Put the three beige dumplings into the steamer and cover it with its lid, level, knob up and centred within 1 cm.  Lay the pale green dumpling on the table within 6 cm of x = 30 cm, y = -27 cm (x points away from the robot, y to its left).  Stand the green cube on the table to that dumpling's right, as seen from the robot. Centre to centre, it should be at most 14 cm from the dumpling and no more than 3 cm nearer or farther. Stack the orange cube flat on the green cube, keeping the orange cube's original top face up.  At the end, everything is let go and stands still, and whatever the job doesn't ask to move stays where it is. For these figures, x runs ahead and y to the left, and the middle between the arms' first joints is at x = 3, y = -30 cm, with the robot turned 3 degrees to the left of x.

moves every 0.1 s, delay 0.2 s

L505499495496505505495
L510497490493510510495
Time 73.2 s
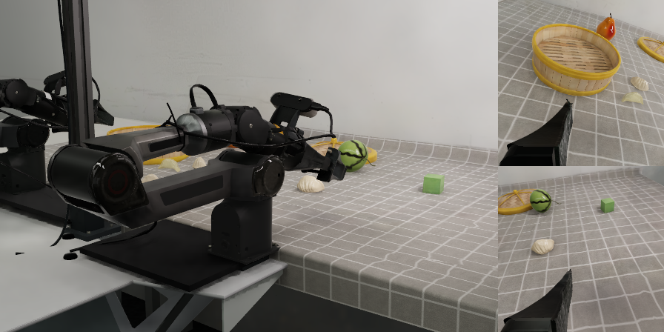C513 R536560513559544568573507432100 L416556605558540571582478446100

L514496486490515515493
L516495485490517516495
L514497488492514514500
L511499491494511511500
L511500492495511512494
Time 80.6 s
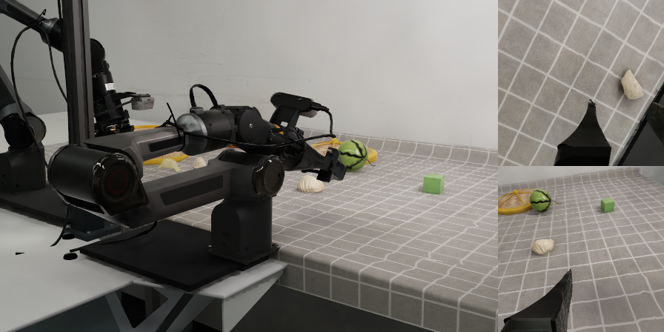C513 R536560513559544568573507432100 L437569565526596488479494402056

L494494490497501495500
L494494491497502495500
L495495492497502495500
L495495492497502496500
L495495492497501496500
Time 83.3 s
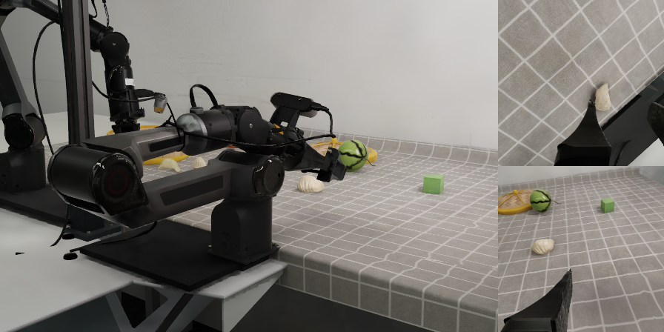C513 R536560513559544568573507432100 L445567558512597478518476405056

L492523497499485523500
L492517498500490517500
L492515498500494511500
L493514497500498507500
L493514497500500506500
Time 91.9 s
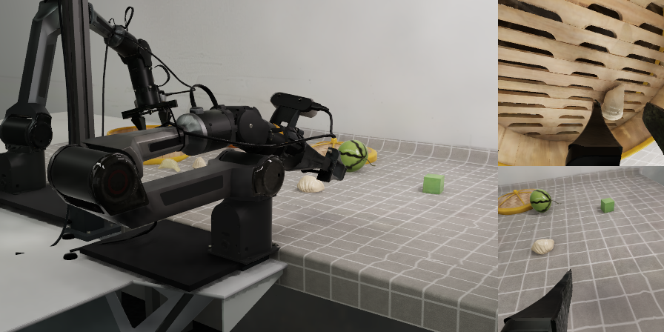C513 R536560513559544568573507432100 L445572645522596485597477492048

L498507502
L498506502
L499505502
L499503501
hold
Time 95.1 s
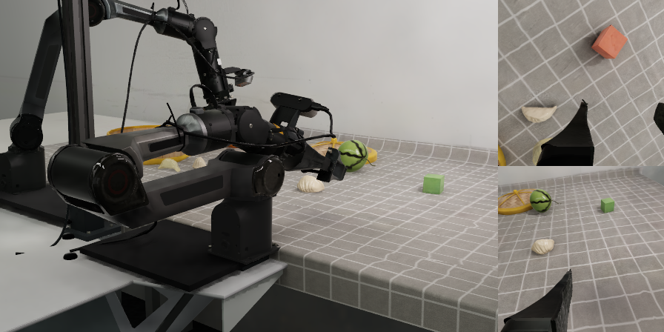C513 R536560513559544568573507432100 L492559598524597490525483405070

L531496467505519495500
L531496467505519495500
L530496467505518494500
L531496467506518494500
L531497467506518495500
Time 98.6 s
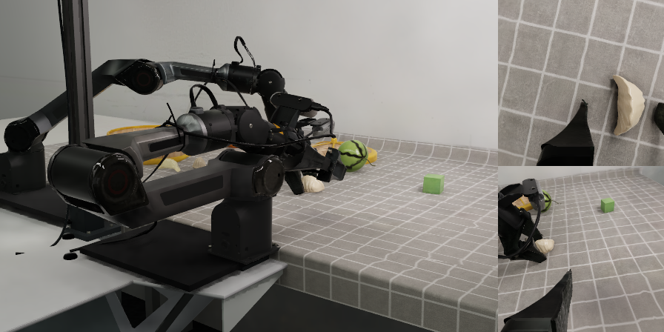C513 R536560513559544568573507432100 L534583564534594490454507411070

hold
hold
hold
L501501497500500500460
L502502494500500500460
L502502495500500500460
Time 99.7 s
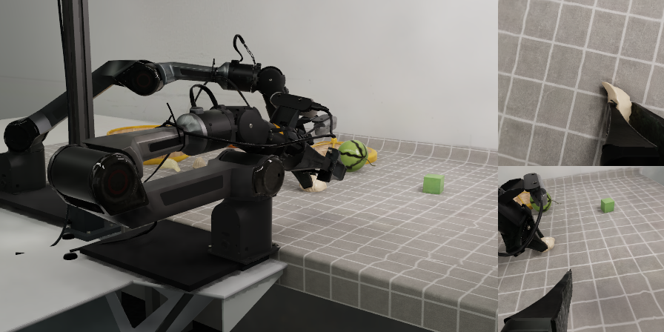C513 R536560513559544568573507432100 L535582562536592489454508412016

L496491501500499501500
L495475501500499498500
L491455507499496497500
L488438512499493496500
L491450511499493496500
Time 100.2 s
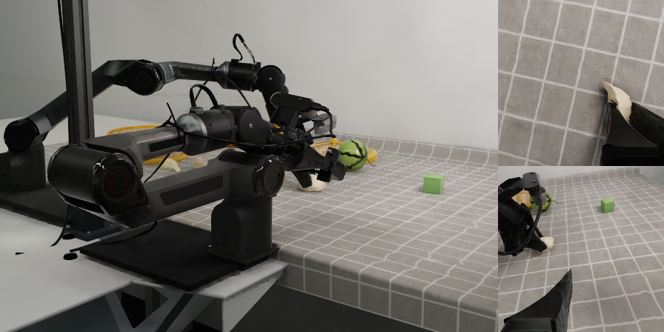C513 R536560513559544568573507432100 L534580562536593489454508412016

L494470509500495498500
L496490506
L497499506
L498498505
L498497505
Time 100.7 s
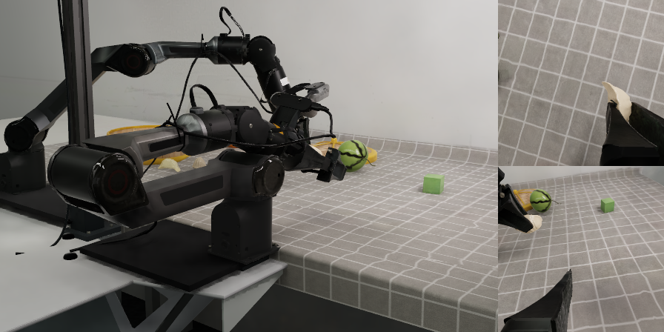C513 R536560513559544568573507432100 L533566563540591491459509409015

L499497504
L499497503
L500496502
L500497501
L500498500
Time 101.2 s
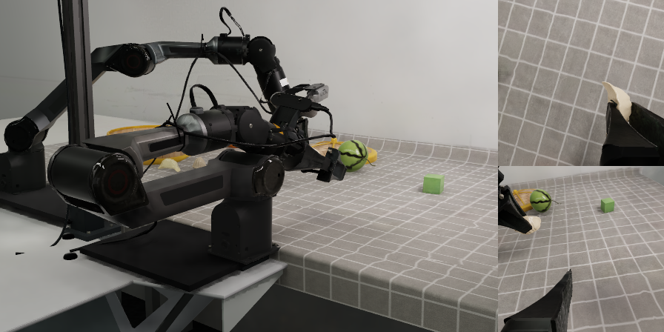C513 R536560513559544568573507432100 L532566564539592491459509409015

hold
hold
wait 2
L496491505500498499495
L491482510500495499495
L484480520499492499494
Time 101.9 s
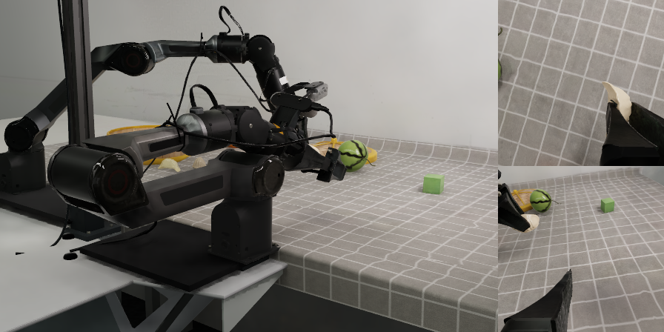C513 R536560513559544568573507432100 L532565565539592491460509409015

L479483527499489499506
L476491533500488500500
L476496534500487500500
L476498533500487500500
L476499532500487499500
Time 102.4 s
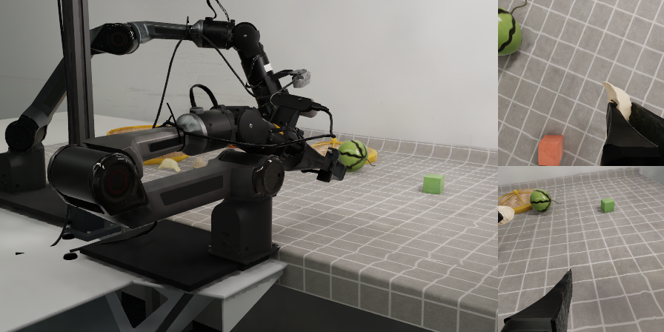C513 R536560513559544568573507432100 L523559573538592496471507405015

L476499532500487499500
L477499532500487499500
L476499532500487499500
L476499532500486499500
L476500533500486499500
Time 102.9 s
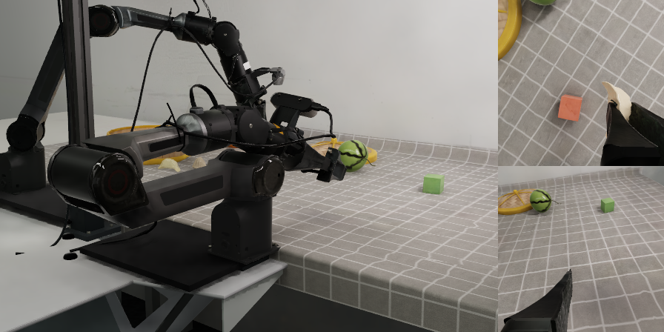C513 R536560513559544568573507432100 L511559586537593502489507401015

L476500533500485499500
L476500533500485499500
L475500533500485499500
L475499533500485498500
L475499533500485498500
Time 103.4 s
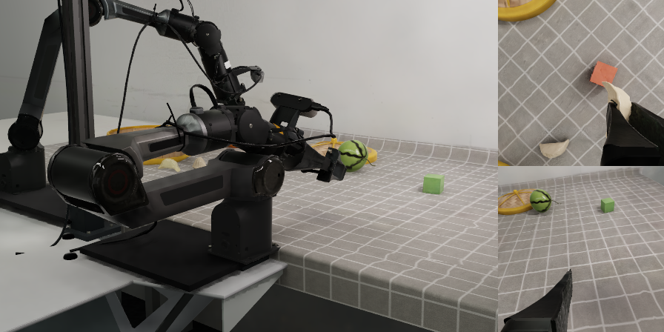C513 R536560513559544568573507432100 L499559599534593510510507401015

L476500533500485499500
L476500533501484499500
L475500533501484499500
L475500533501484499500
L474500533500484499500
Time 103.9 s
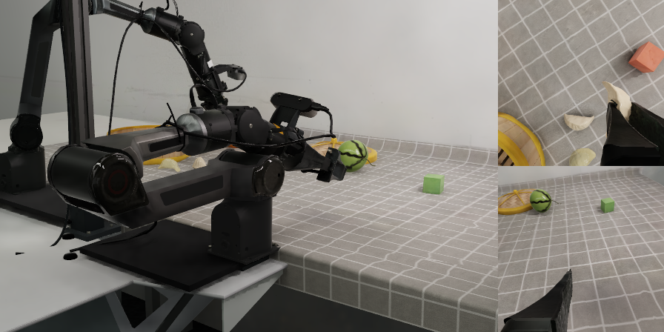C513 R536560513559544568573507432100 L488559612531593517532507405015

L475500533500484499500
L474500533500483499500
L474500533501483499500
L474500533501483499500
L474500534501483499500
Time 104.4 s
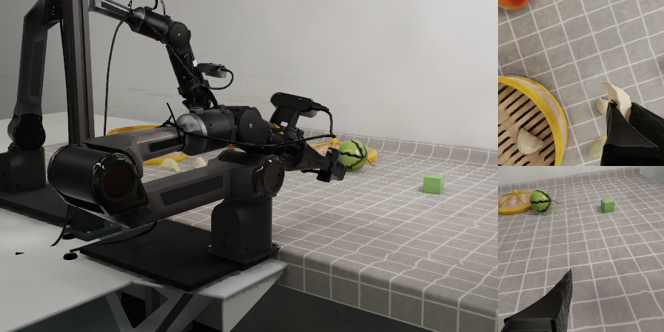C513 R536560513559544568573507432100 L476559626526594524553507416015

L474500534501483499500
L474500533500483499500
L474500533500483499500
L473500533500483500500
L473501533501483500500
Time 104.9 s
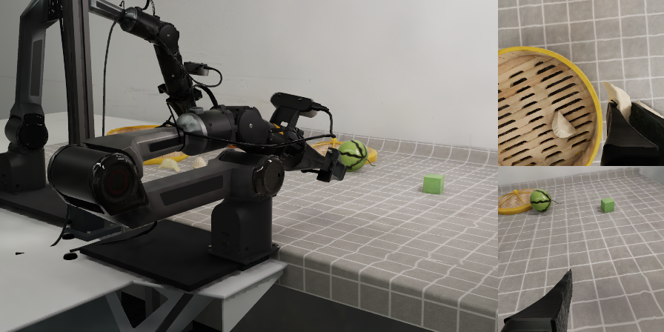C513 R536560513559544568573507432100 L465559639520593530573507432015

L473502533500483500500
L473506533500483501500
L473510533499484501500
L474519530499484501500
L477525527499486501500
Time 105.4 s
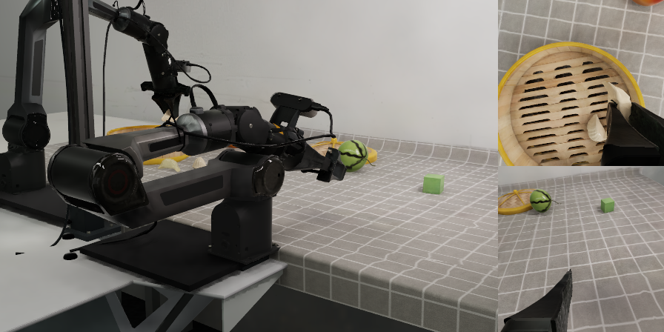C513 R536560513559544568573507432100 L454558652513593535587506451015

L486521519500490501500
L493524513500494501500
L497525509500496501500
L498527508500497500500
L499525506499497500500
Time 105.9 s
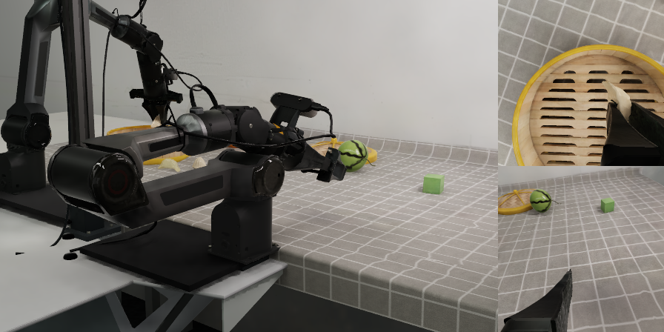C513 R536560513559544568573507432100 L445564661506593536594507467015

L500519505
L500516504
L501515503
L501516502
L501517502
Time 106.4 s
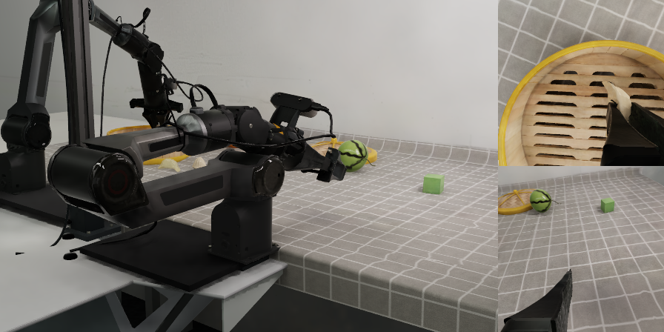C513 R536560513559544568573507432100 L445570662505593536595506470015

L501517502
L501516502
L501513501500500501535
L501510501500500501535
L501509501500500501523
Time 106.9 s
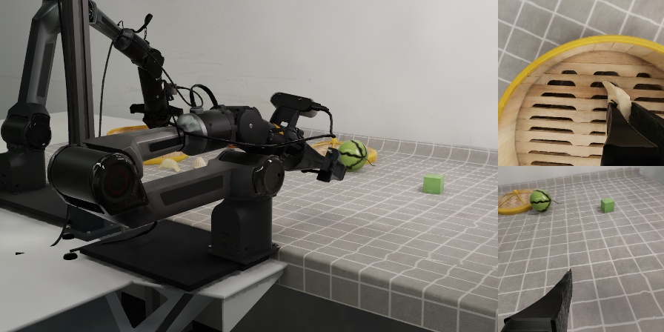C513 R536560513559544568573507432100 L445573662505593536595507470021

L501508501
L501508501
L501508501
L501507500
L501504500
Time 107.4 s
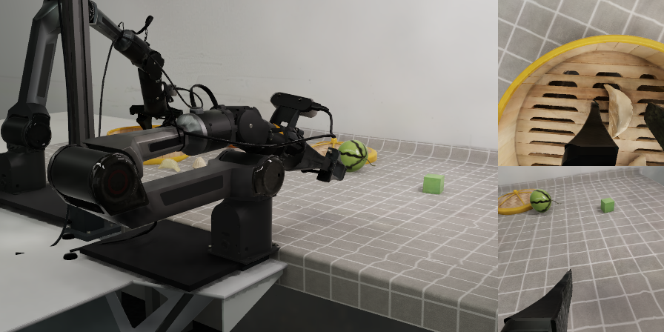C513 R536560513559544568573507432100 L445574663504593537595507471049

hold
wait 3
L500485498
L499471495
L503454486497497497500
L508441478495493494500
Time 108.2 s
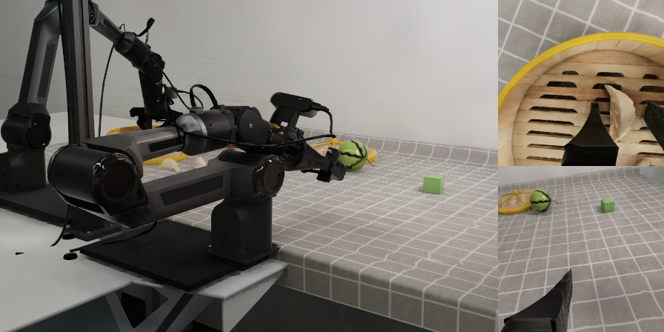C513 R536560513559544568573507432100 L444575663504593536595508471049

L516449468492491492506
L520462462490491492506
L516478470492494494500
L517485469492494495500
L520487467492494494500
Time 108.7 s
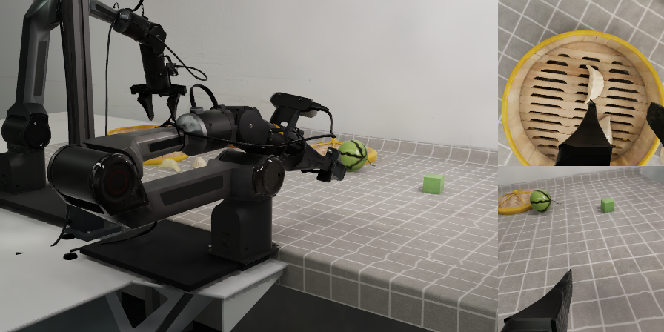C513 R536560513559544568573507432100 L449559655506595530598500480055

L524488462491494494500
L526489459491494494500
L526491459491494495500
L526492459490493495500
L525493459490493495500
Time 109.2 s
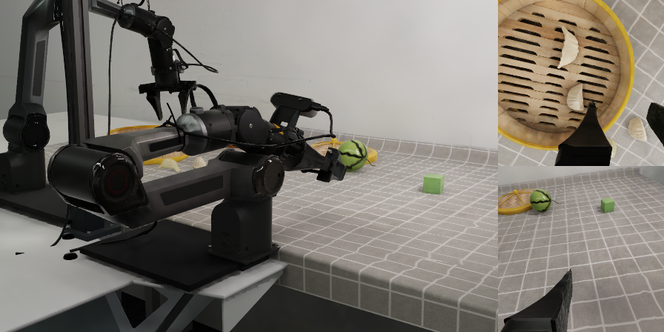C513 R536560513559544568573507432100 L457557643509597521599493488055

L525494460491494495500
L517496471493496497500
L515498474493496498500
L514500476493496499500
L514502475493496500500
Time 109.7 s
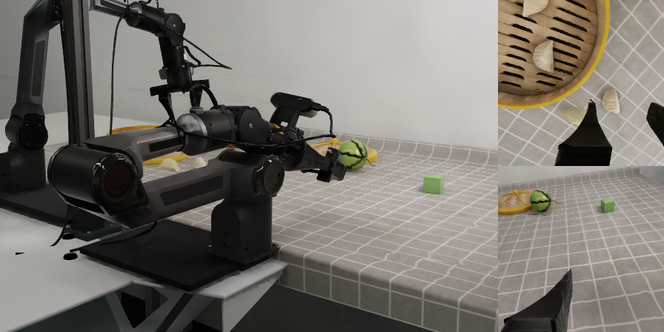C513 R536560513559544568573507432100 L466556630514598513599487497055

L511502479494498500500
L507505484495498501500
L505507487495497501500
L505508489495497502500
L504508489495497501500
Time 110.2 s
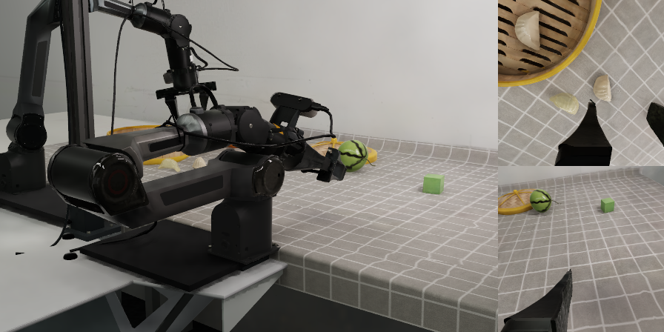C513 R536560513559544568573507432100 L470558625514599508599486503055

L504507489495498501500
L504506490496498501500
L504507489496498502500
L503505490496499501500
L502502492497500501500
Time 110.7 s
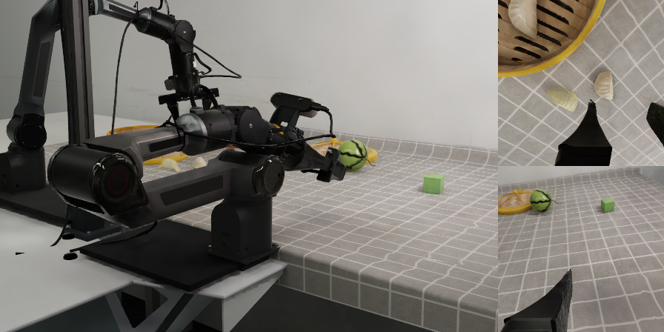C513 R536560513559544568573507432100 L471561623512599505599488508055

L502500494
L501499494
L501499494
L502498495
L502498496
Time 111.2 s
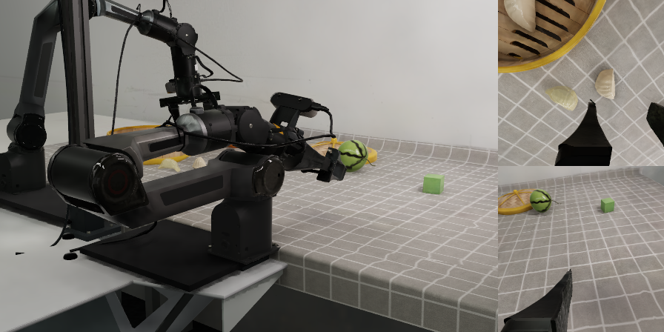C513 R536560513559544568573507432100 L472563622511599503599489509055

L501498497
L499500497
hold
hold
hold
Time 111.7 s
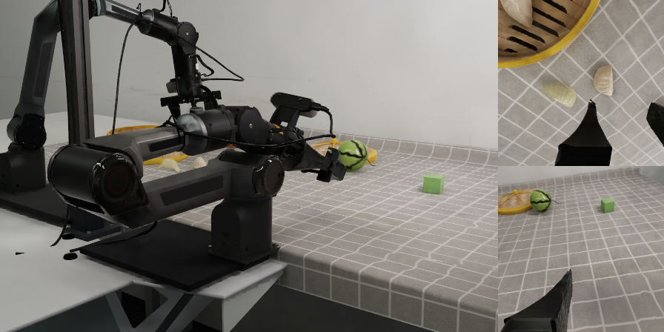C513 R536560513559544568573507432100 L473562621511599502599489509055

hold
L501513502499497503500
L503526504499495507500
L504535505498493509500
L503534506499494509500
L502528507500495508500
L501516506501497505500
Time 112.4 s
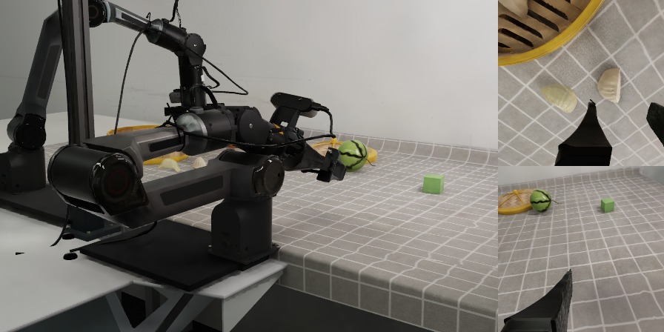C513 R536560513559544568573507432100 L473571621504600499599496514055

L500513505501498504500
L500511504501499503500
L499512504
L499511504
L500510504
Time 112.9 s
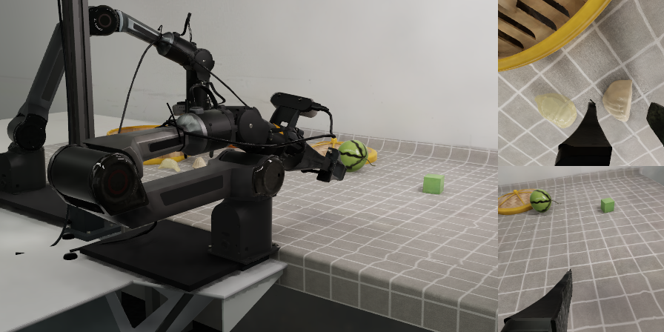C513 R536560513559544568573507432100 L474579622497600498598503518055

L500511504501500501500
L500512504
L500511504502499501500
L501508504
L501505504
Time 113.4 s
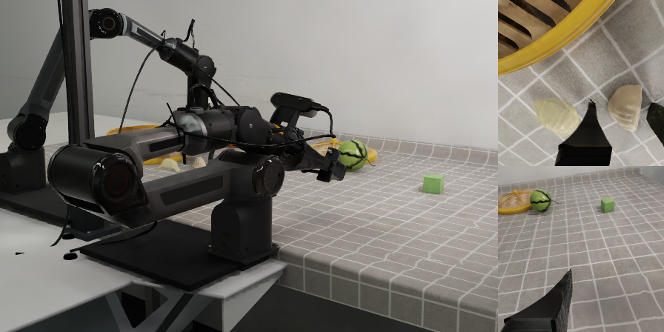C513 R536560513559544568573507432100 L473582621495600497598506518055

L500503504
L500502504
L500502504
L500502503
L500502502
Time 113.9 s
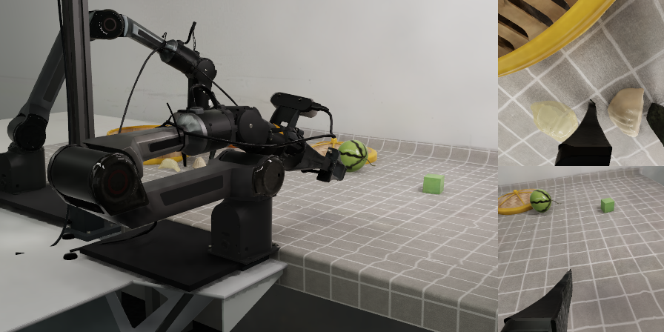C513 R536560513559544568573507432100 L473583622495600498598506519055

hold
hold
hold
hold
L500500500499500500460
L500500500499500500460
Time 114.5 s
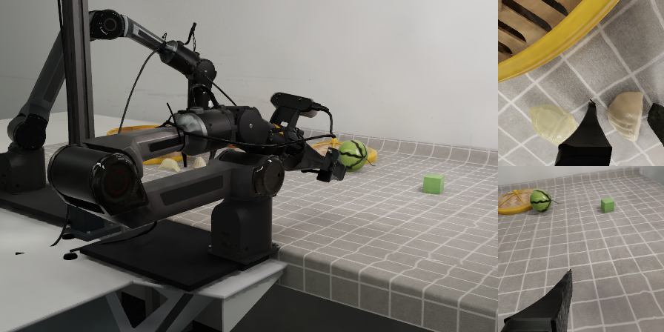C513 R536560513559544568573507432100 L473584622495600499598505519055

L500500500500500500474
L500500500500500500492
L500500500500500500492
L500500500500500500492
L500486500501500498490
L500472500503501495490
L496454503505505491490
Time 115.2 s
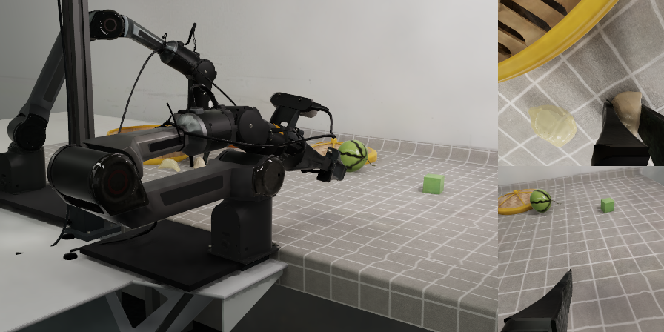C513 R536560513559544568573507432100 L473584622495600499598505519023

L492441505507509489490
L482444512507512491490
L473450517507511495490
L477469513504507498490
L485483506502504500490
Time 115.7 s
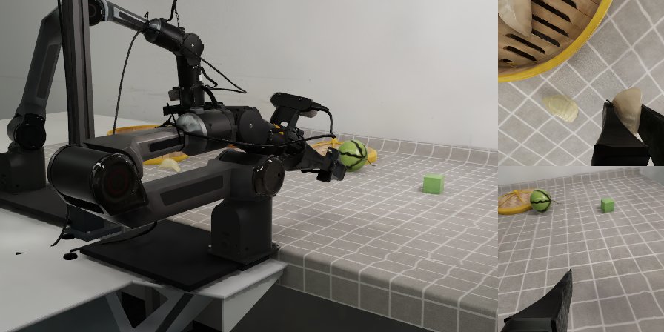C513 R536560513559544568573507432100 L471567625507600506599493509023

L492493501
L495495499
L496495500
L497494500
L497495500
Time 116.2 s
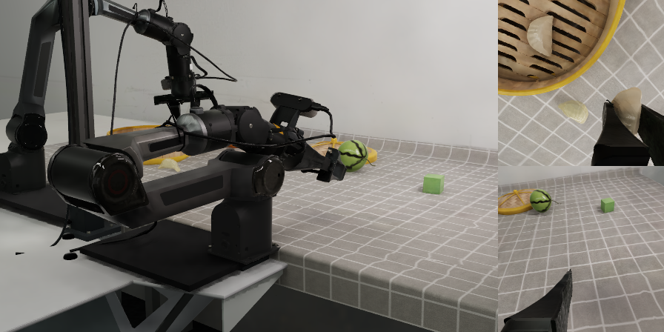C513 R536560513559544568573507432100 L467562627508599508600492505023

L498497500
hold
hold
hold
L490500507500500501506
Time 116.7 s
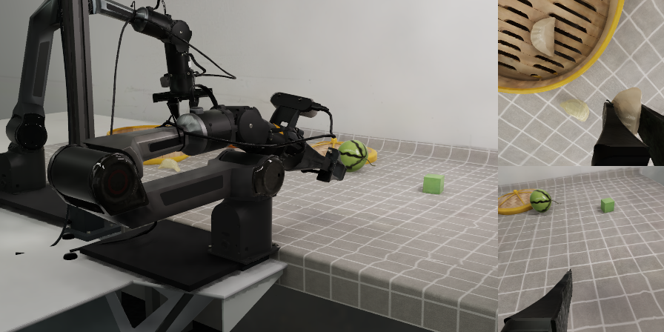C513 R536560513559544568573507432100 L467561627508599508600492505023

L481501513500499502500
L472501519500499503500
L469501522
L468501522500500503500
L468501522
L469502522500501502500
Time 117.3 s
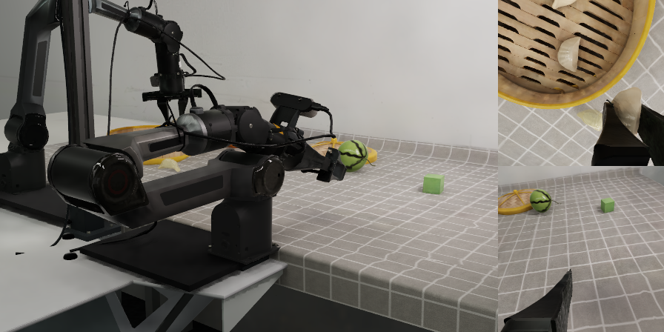C513 R536560513559544568573507432100 L458561633505600508600495505023

L469502522
L469502522500500502500
L470502522500500502500
L470503522499500502500
L470505521498500503500
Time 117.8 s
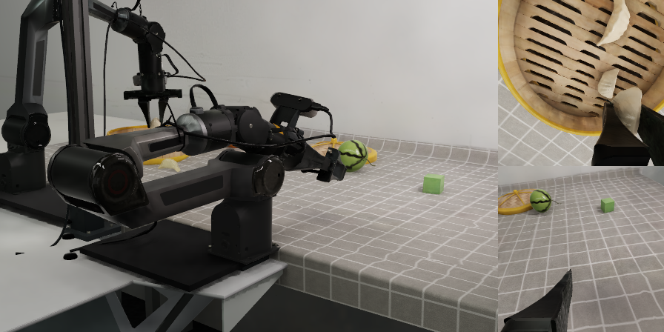C513 R536560513559544568573507432100 L444562642502600508600498505023

L471511521497500503500
L474516520497501503500
L483514515498501502500
L490517511497502502500
L494520509497502502500
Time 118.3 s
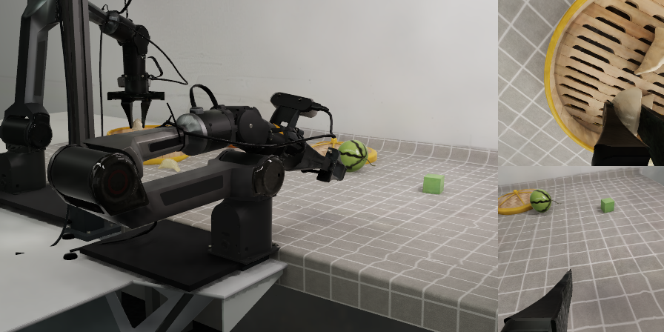C513 R536560513559544568573507432100 L431564650498600505600502505023

L495522508496502502500
L497519508497502501500
L499516508
L502514507
L504513506
